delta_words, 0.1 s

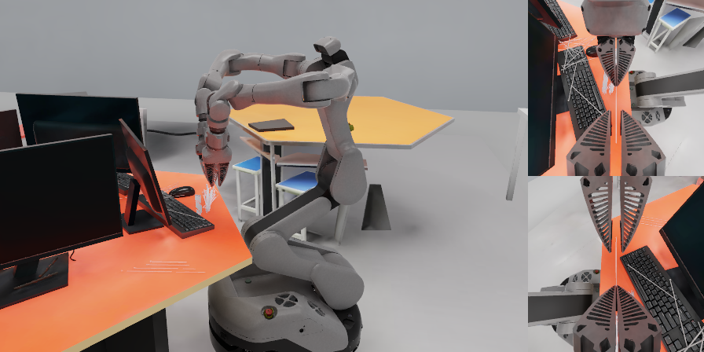R -199 686 1807, 11 88 -46, -97 0 -24, 0. L -177 650 1716, -9 93 35, 97 0 24, 21. Base. Camera 814, 0 34 94, 100 0 0

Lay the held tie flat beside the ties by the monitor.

R right 0 L down 5 away 2 open 1 B500500500
